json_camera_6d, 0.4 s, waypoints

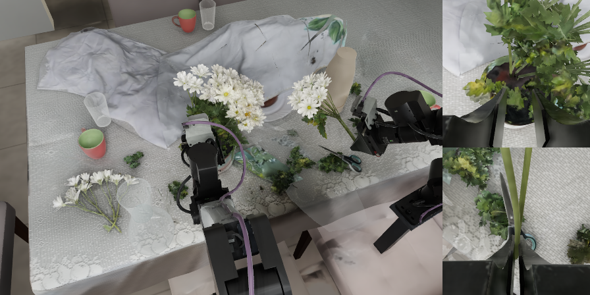R 369 -5 962, -60 6 79, 53 -71 46, 3. L -41 -17 898, -8 -71 70, 98 -19 -8, 30. Camera 867, 0 -59 -81
{"right": {"position": [0.369, -0.005, 0.962], "rotation": [-0.593, -0.699, -0.399, 0.531, -0.713, 0.458], "gripper": 0.003}, "left": {"position": [-0.041, -0.017, 0.898], "rotation": [-0.191, -0.680, -0.708, 0.978, -0.193, -0.078], "gripper": 0.030}}

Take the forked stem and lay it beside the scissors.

{"right": {"position": [0.449, -0.001, 0.984], "rotation": [-0.758, -0.620, -0.205, 0.608, -0.784, 0.124], "gripper": 0.002}, "left": {"position": [-0.053, -0.030, 0.894], "rotation": [-0.188, -0.658, -0.729, 0.976, -0.208, -0.064], "gripper": 0.030}}
